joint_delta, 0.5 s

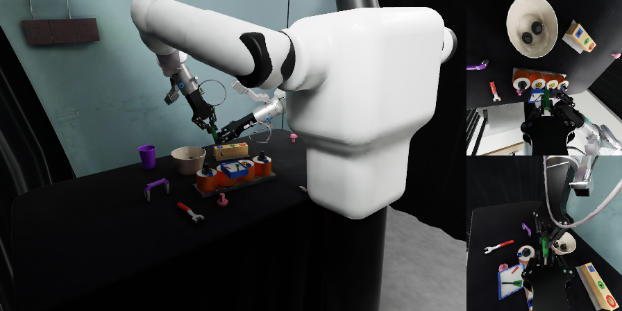R joints 74 41 -99 -98 66 9 0, 471 66 166, 41 76 -50, 91 -40 13, 32. L joints -110 13 133 -53 137 54 66, 479 89 197, -25 -38 -89, 32 -90 29, 15. Camera -438 532 525, 80 -46 -39, -50 -87 -1

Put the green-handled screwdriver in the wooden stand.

R494473499529500496503499 L500500500500500500500485
